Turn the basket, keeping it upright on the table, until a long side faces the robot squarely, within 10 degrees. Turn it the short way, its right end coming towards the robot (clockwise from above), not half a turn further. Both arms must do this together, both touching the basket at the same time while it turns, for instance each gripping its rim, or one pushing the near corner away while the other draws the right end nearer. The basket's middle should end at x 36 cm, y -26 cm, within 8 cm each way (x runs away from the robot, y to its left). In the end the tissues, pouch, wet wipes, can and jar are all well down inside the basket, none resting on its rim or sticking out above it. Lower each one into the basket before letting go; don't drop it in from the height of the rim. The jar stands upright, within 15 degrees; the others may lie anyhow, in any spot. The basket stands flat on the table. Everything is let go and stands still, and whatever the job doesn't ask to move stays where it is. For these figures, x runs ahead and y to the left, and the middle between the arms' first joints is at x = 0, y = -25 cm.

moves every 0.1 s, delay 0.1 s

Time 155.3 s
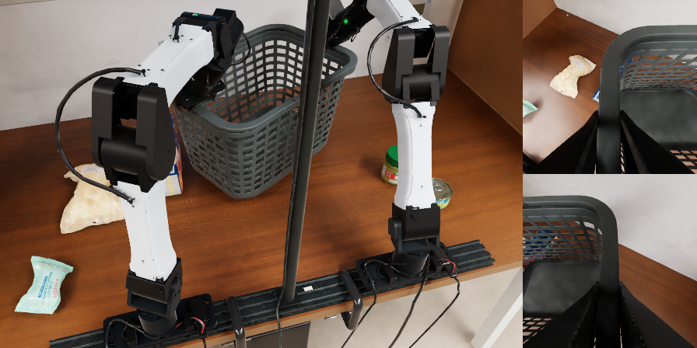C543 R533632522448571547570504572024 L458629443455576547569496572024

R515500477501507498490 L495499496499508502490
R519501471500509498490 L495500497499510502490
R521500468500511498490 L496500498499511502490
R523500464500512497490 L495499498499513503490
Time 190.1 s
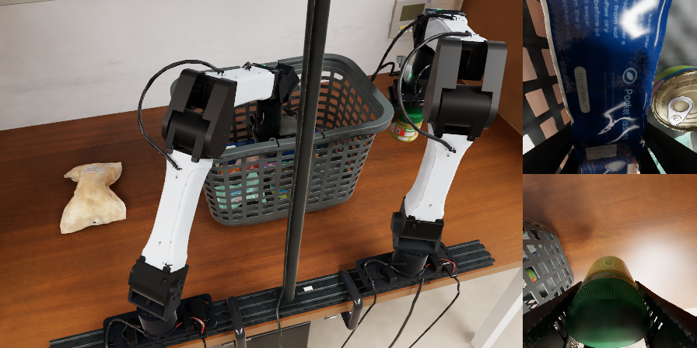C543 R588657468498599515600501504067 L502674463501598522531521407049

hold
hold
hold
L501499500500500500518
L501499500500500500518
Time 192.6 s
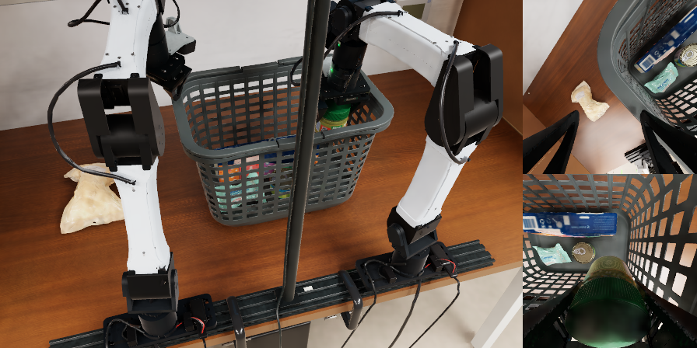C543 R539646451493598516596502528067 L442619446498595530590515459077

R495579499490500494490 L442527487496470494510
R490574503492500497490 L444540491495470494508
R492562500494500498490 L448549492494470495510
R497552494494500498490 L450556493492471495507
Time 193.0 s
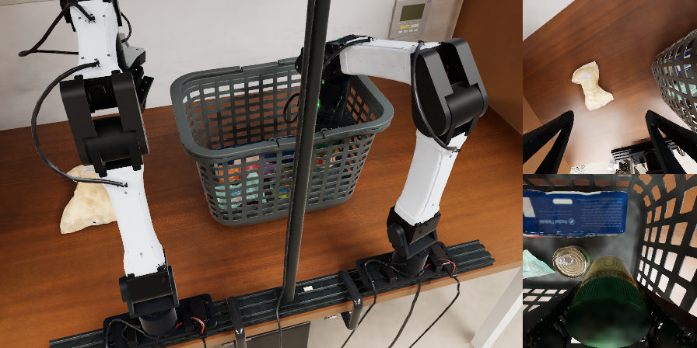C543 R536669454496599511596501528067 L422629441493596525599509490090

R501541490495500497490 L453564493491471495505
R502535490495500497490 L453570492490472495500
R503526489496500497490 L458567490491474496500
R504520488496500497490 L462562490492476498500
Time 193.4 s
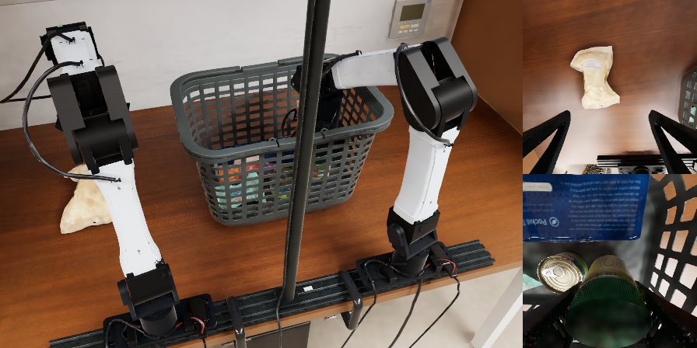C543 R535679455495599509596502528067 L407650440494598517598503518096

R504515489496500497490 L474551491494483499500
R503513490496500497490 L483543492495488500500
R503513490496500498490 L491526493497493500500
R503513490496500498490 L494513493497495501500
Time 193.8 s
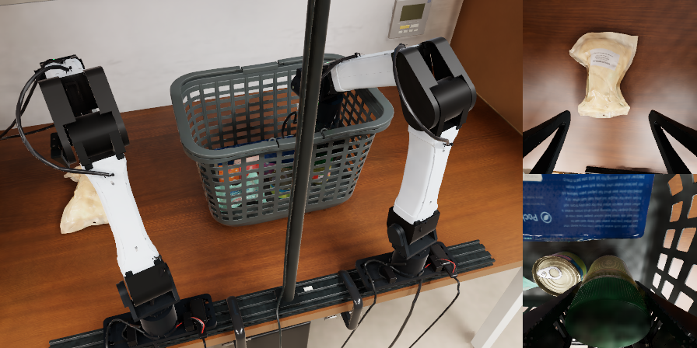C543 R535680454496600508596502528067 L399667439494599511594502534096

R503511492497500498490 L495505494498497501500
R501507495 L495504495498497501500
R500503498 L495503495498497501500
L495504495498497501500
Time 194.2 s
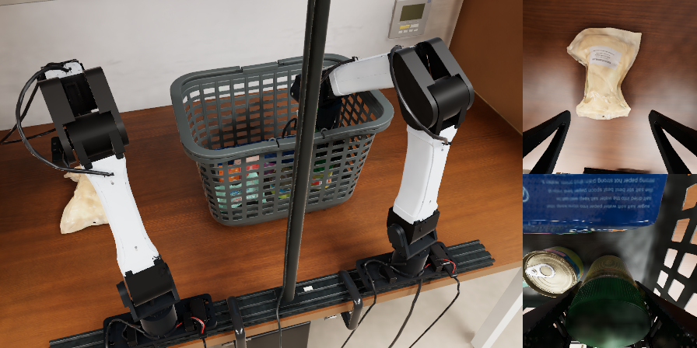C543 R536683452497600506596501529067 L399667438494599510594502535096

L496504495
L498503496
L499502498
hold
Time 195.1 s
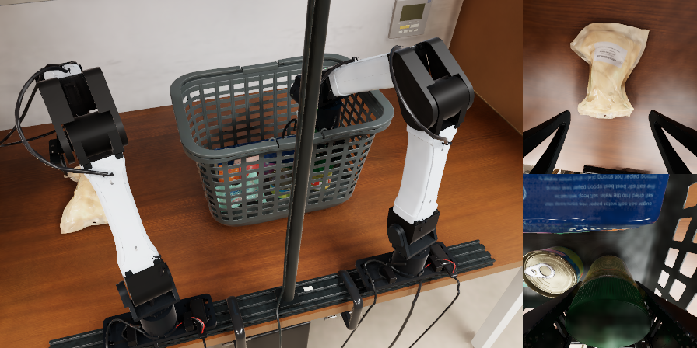C543 R536683452497600506596501528068 L398669438492599509593504537096

R500499500500500500515 L492535507
L493545506
R500489500 L495545503499503499500
R500479500 L497541501498503499500
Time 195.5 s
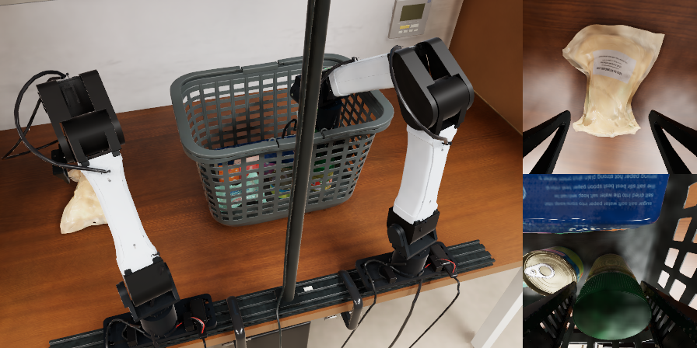C543 R536683452498600506596501528083 L395680440492599510592504539096

R499457502 L498529500499503499500
R495438507504500502500 L499522501
R494423510511501505500 L500511501
R495417510515502507500 L501504501500503500500
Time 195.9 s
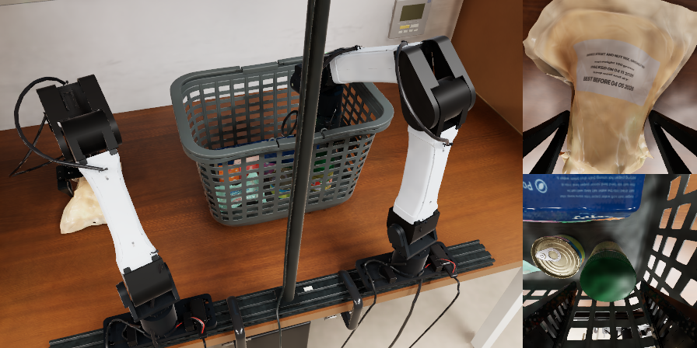C543 R537673450501600501596499528083 L394691440493599508592504538096

R499415508518504507500
R503416507520505506500
R510418507522506506500
R516418506523507506500
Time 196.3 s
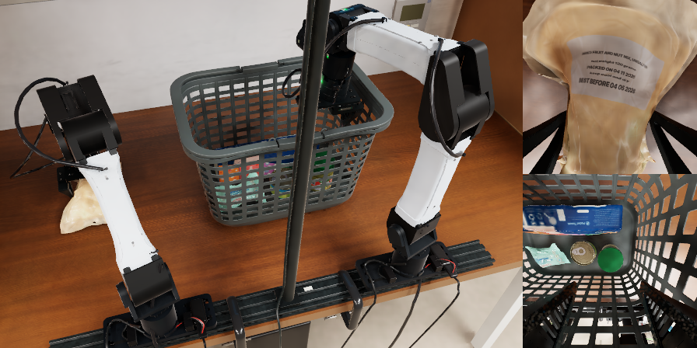C543 R537647451494599515597502526083 L394692440493599508592504538096

R531426508523508505510
R545434511523510504510
R562446514521512501509
R571452514520512499505
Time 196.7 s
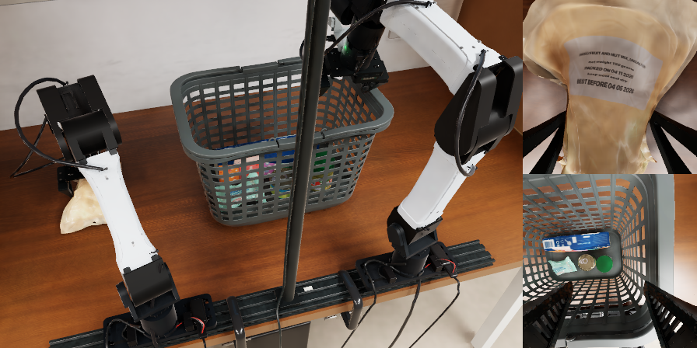C543 R546625454489593536598505517094 L394692440493599508593504536096

R571460511519510498500
R566464509518508497500
R551470506515504497500
R539476503512501498500
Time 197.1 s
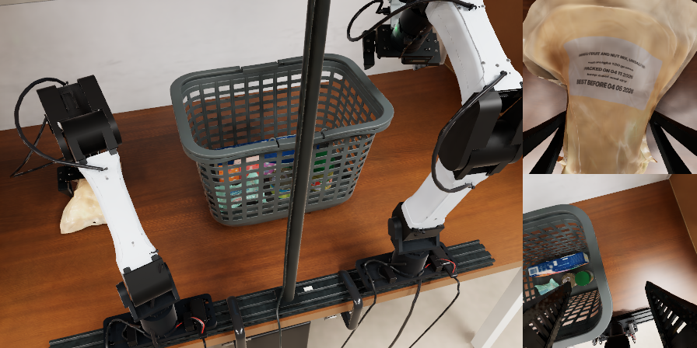C543 R571613459499584554600502499097 L394692440493599508593504536096

R520483501508498499500
R507487498505496499500
R500489497504496499500
R501489498504498499500
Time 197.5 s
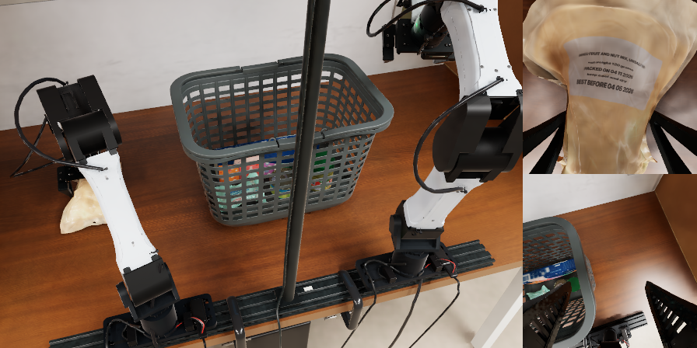C543 R578610461500581558600501498097 L394692440493599508593504536096

R501489498504499500500
R501489498504499500500
R501489498504499500500
R501492498503500500500
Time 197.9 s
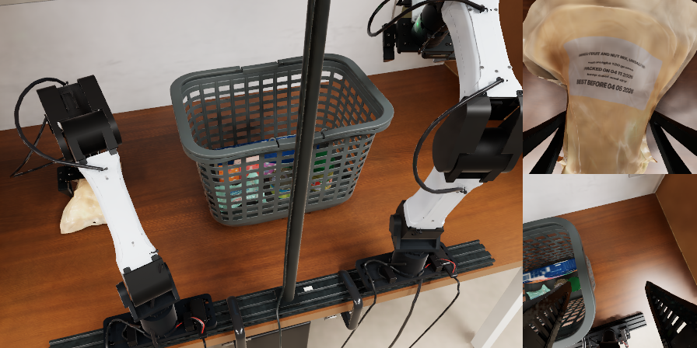C543 R578609461500581559600501499097 L394692440493599508593504536096

R501496499
hold
hold
hold
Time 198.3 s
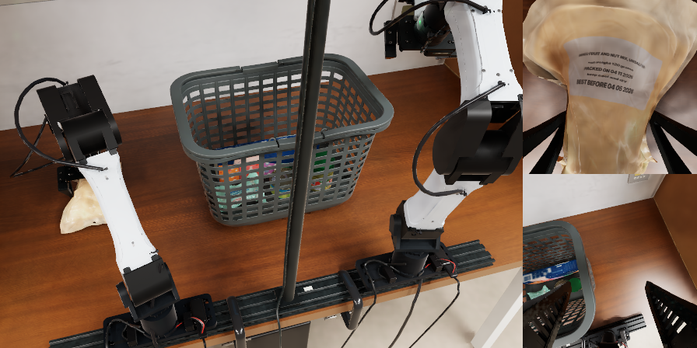C543 R578607460499579561600501499097 L394692440493599508593504536096

hold
L500500500500500500460
L499499500500500500460
L499499500500500500460
L500499500500500500460
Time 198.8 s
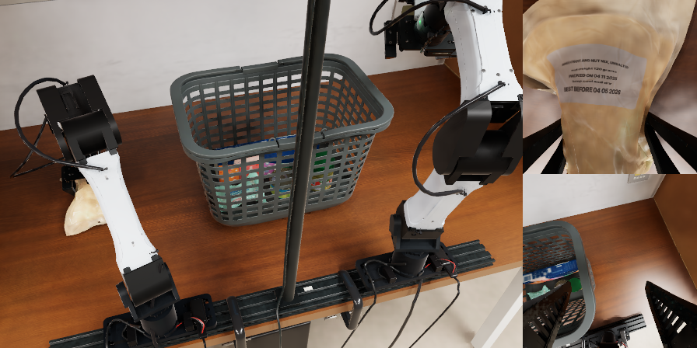C543 R578607460499579561600501499097 L394692441493599509593503536079

L500489500500500500460
L500479501
L502457503502500501490
L502436508505500502490
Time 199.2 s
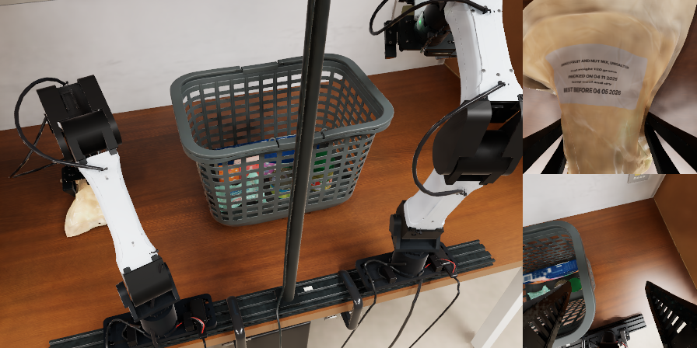C543 R578607460499579561600501499097 L395691439495600505593503536078

L504417514510500504490
L507408518514500505490
L511418517514500504490
L514433513512500503490
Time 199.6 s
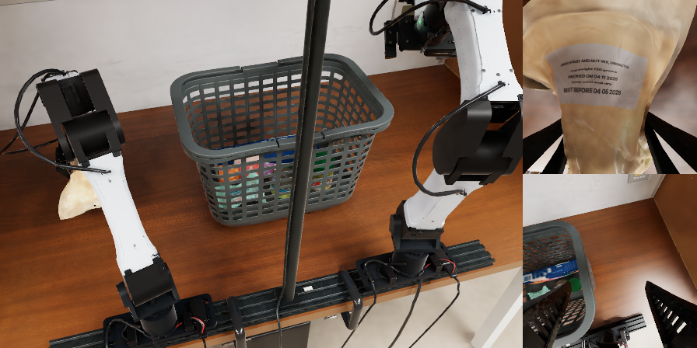C543 R578607460499579561600501499097 L397672438494600507594503535078

L509457510509499501490
L505472508507499501490
L502479508506498501490
L501480507506498501490
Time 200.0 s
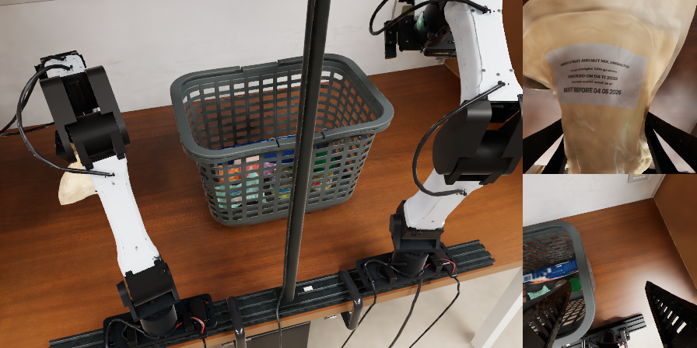C543 R578608460499579561600501499097 L400663439494599510594502534078

L501480507506499501490
L501480507506499501490
L501481506505499501490
L501486505504499501490
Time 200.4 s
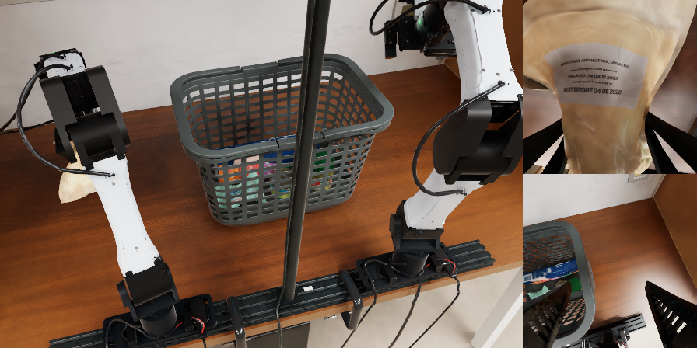C543 R578608460499579561600501499097 L400661440493599513594502535078

L501494503
hold
hold
hold
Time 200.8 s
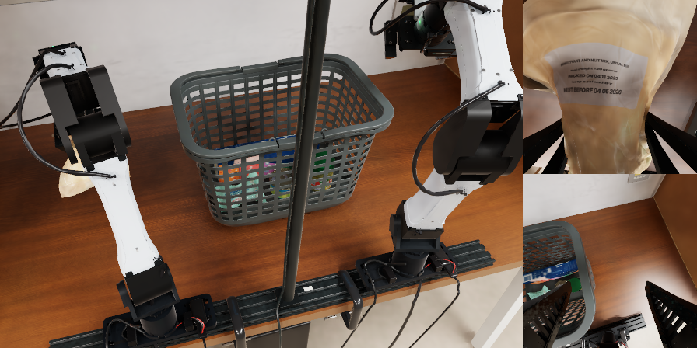C543 R578608460500579561600501499097 L401658440492598516593502536077

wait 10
L504491500501501500490
L509481499502501500490
L518459499506501500490
L525439500510501501490
L531420501515501503490
L534414500517501503490
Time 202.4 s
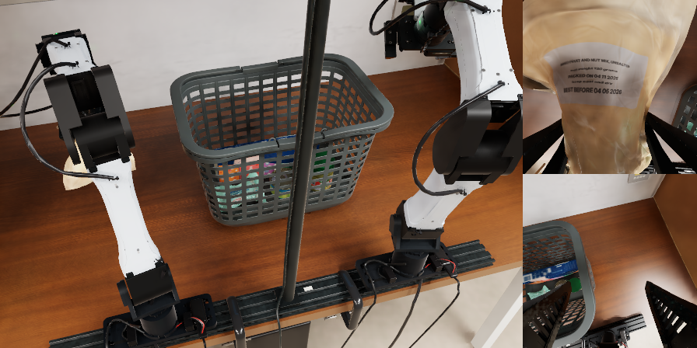C543 R578608460500579561600501499097 L407648439493598518594500534077

L538418498517500502490
L541424497517500501490
L546433497516499501490
L550439498516499501490
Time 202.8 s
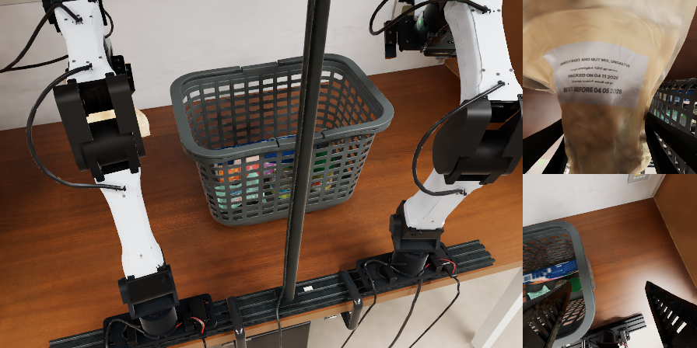C543 R578608460500579561600501499097 L422619439490592537595498530077

L555447499516498501490
L558453501516497501490
L562463502516495502490
L564470504516493503490
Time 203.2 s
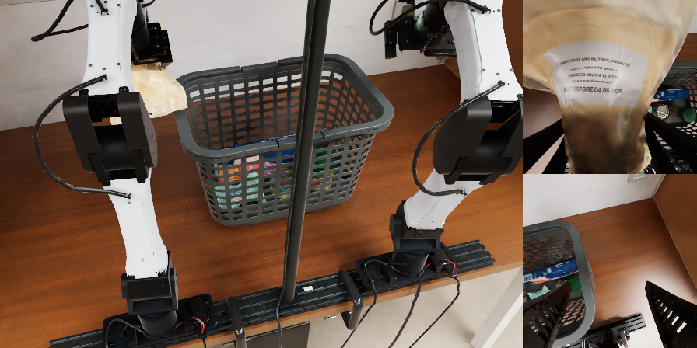C543 R578608460500579561600501499097 L443605441493585551597494524077

L564480507516491503490
L562488509517489504490
L554503509516487505490
L548520506513486506490
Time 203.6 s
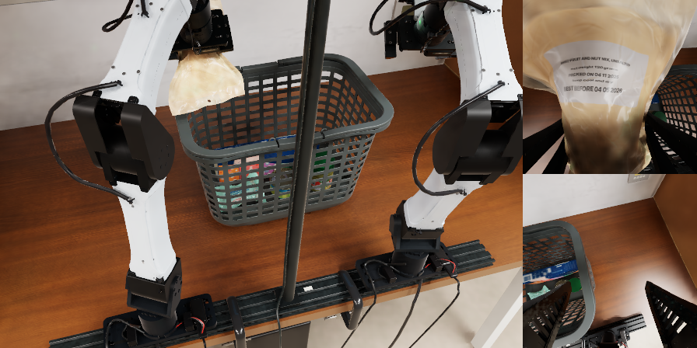C543 R578608460500579561600501499097 L471600444494575566598491519077

L533542503510485508490
L523556502509485510490
L510567497507485511490
L504571495506486511490
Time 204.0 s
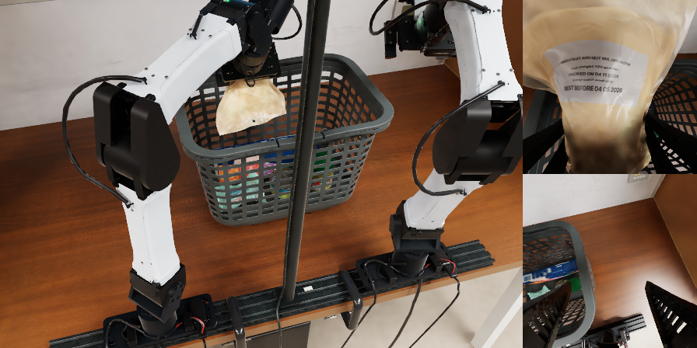C543 R578608460500579561600501499097 L491619446485567572597494525076

L498570494498489509490
L494568494490492506490
L494565498481495502490
L496572498473497499490
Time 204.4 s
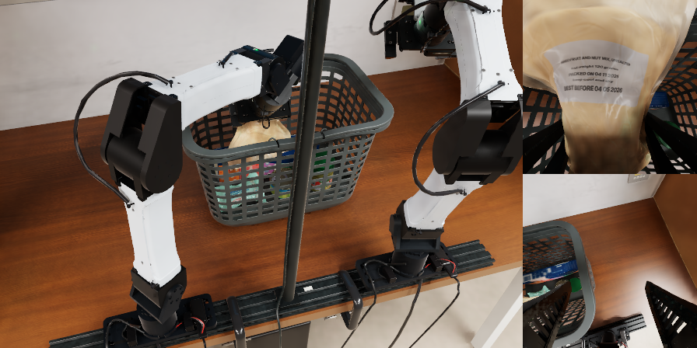C543 R578608460500579561600501499097 L493636443479570568595499530076

L495571495469498496490
L497563495470498492490
L500548498479498492490
L501541500486498494490
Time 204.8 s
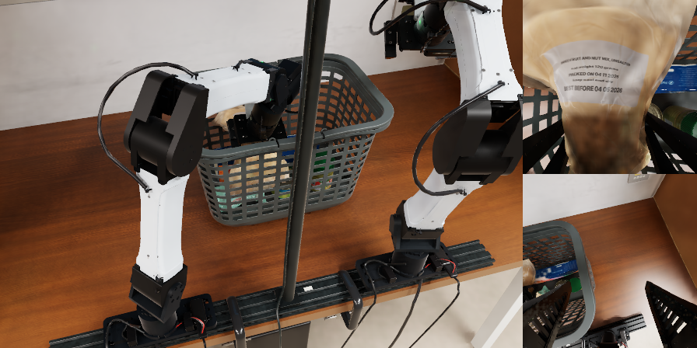C543 R578608460500579561600501499097 L492657441481588543595506531076

L499533501492499497490
L496531502495499499490
L492526499495499502490
L489522497495499504490
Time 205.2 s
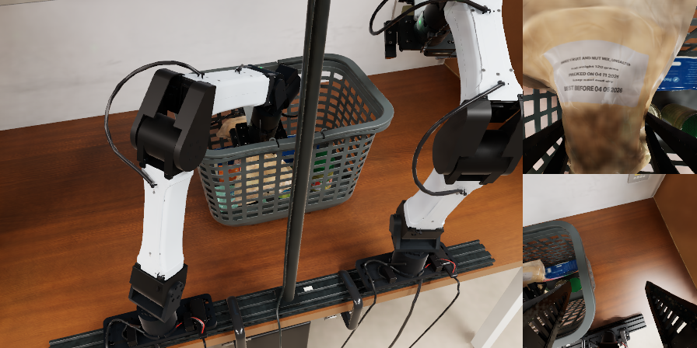C543 R578608460500579561600501499097 L495663443487592537595500532076

L489518498496499504490
L489516498496499504490
L489516498496499504490
L489516498496499504490
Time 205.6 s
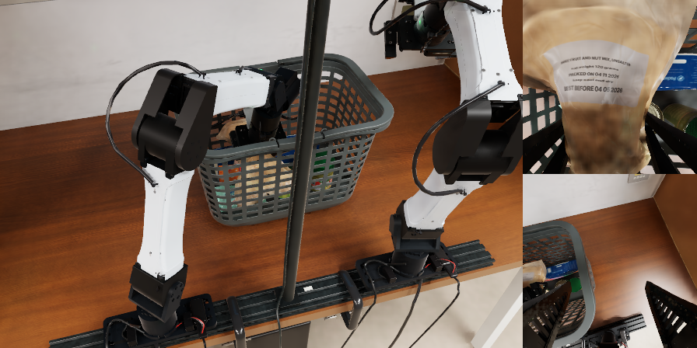C543 R578608460500579561600501499097 L494664442487592536595501532076

L491514498497499504490
L495508499
L497503500
L498500501
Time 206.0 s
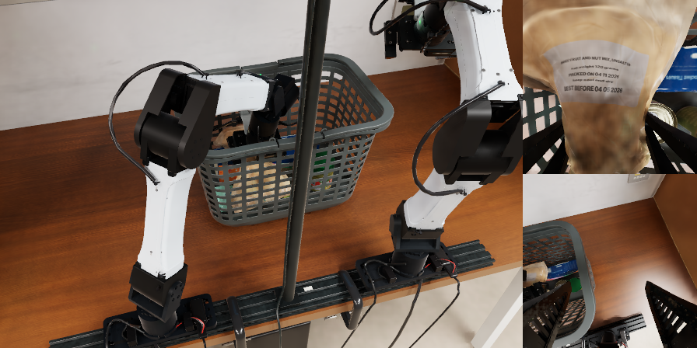C543 R578608460500579561600501499097 L493668442485593533594504533076

L498499501
L498499501
hold
hold
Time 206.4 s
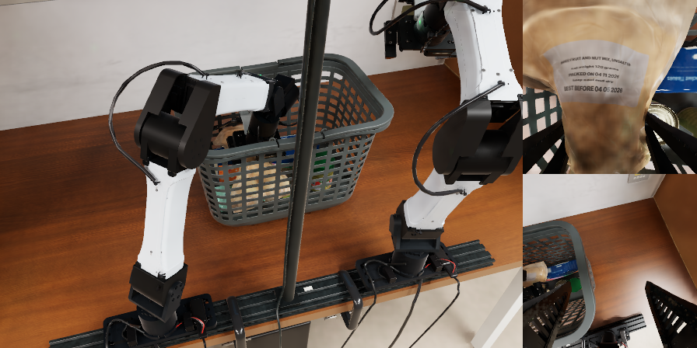C543 R578608460500579561600501499097 L492668442484593533594505533076

hold
hold
L500499500500500499518
L500499500500500499518
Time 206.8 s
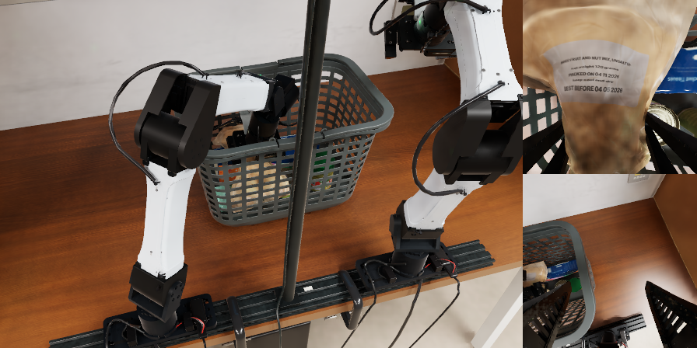C543 R578608460500579561600501499097 L492668442483593533594505533078

L502488498500500499515
L503476496
L505451493501501499500
L510428494504502497500
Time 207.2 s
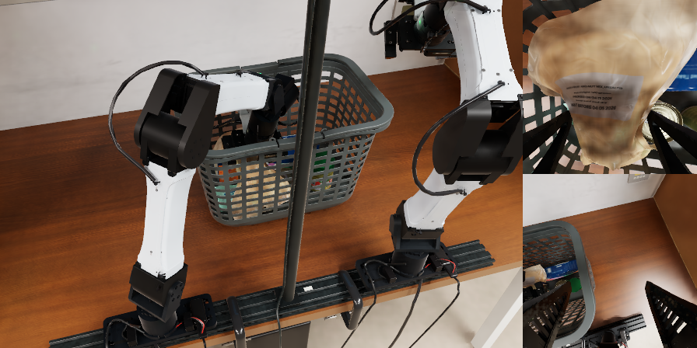C543 R578608460500579561600501499097 L490665440481594529594509532093

L505410496510510494500
L499400496515519491500
L490397491516529491500
L485400487516535492500
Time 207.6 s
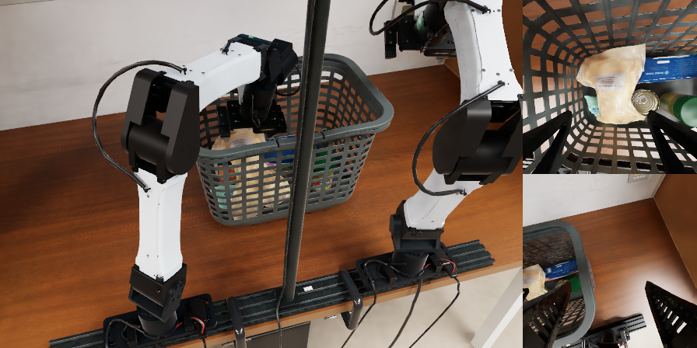C543 R578608460500579561600501499097 L489643438487592538597505523093

L482410484516538493505
L484418481516539494505
L491433480514536496500
L497444481512532497500
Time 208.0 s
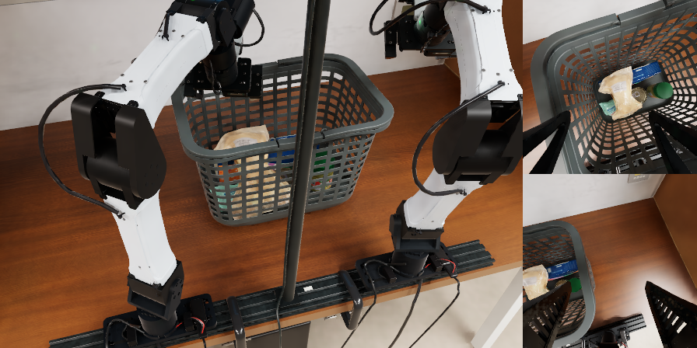C543 R578608460500579561600501499097 L479616436505584554600498493096

L505464484508524497500
L508478489505516497500
L510486491502510496500
L508487492502507496500
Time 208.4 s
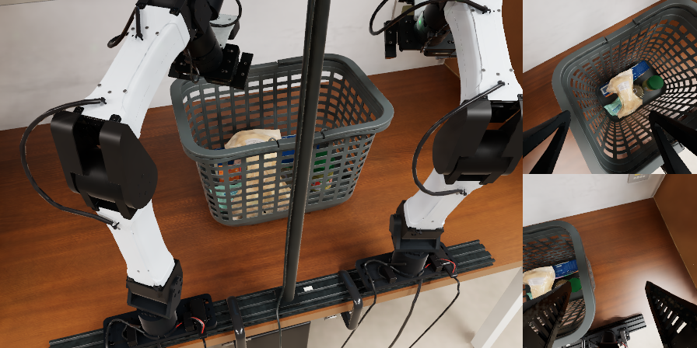C543 R578608460500579561600501499097 L477608434516580558597500474096

L506487493502505496500
L505487493502504496500
L504488494502502496500
L503491496502501497500
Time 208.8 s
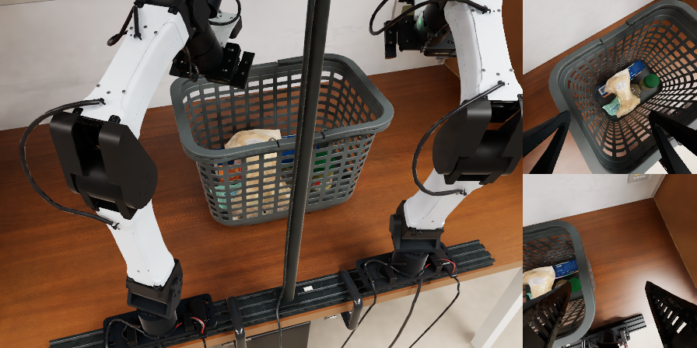C543 R578608460500579561600501499097 L478607433519580557595498470096

L501494497
L501498499
hold
hold
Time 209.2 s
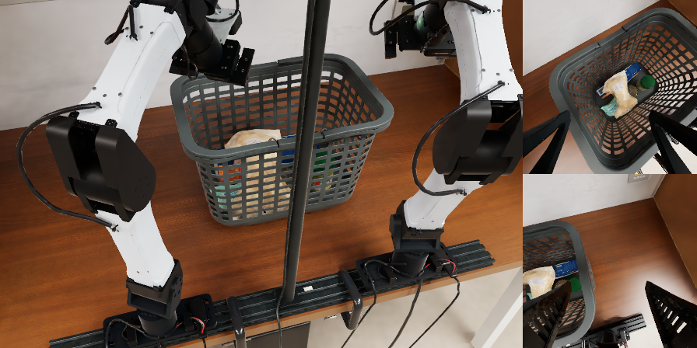C543 R578608460500579561600501499097 L478605432522578558595497469096

hold
hold
hold
hold
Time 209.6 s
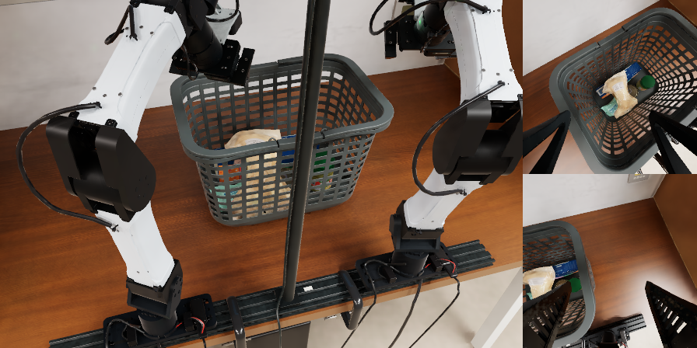C543 R578608460500579561600501499097 L478605432522578558595497469096

hold
hold
hold
hold
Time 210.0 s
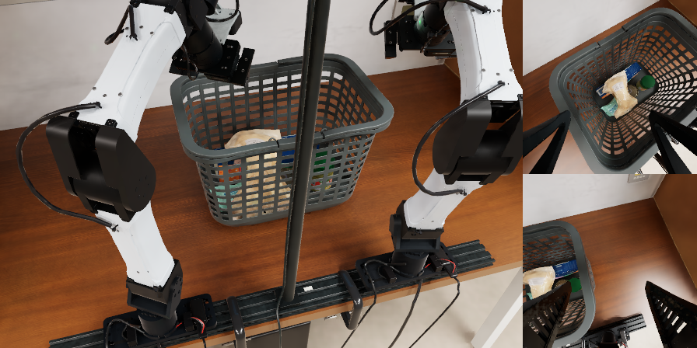C543 R578608460500579561600501499097 L478605432522578558595497469096

hold
hold
hold
hold
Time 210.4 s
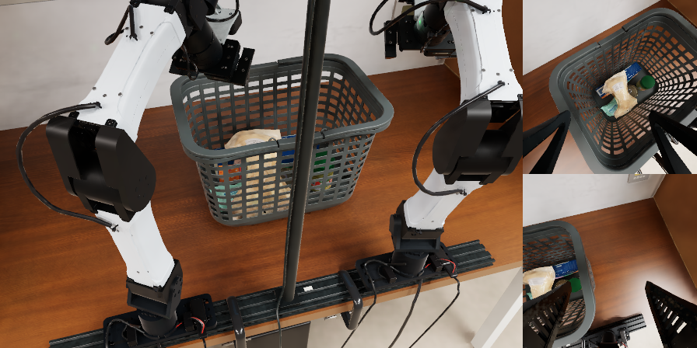C543 R578608460500579561600501499097 L478605432522578558595497469096

done
